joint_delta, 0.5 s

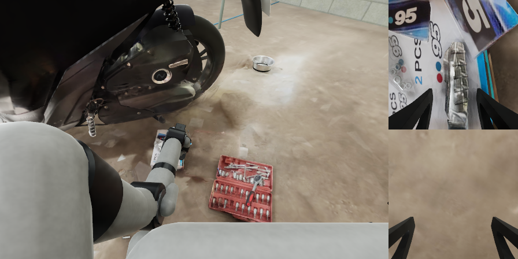R joints 50 44 53 -122 47 72 -9, 217 -491 111, 24 -10 -97, -34 -94 1, 85. L joints -9 -8 -3 -65 -17 52 -1, 587 149 61, 43 9 -90, -17 -97 -18, 47. Torso joints 26. Base. Camera 63 60 752, 70 0 -72, 0 -100 0

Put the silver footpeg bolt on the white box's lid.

R500500500500500500500501 L554543450325524606500501 B500500500
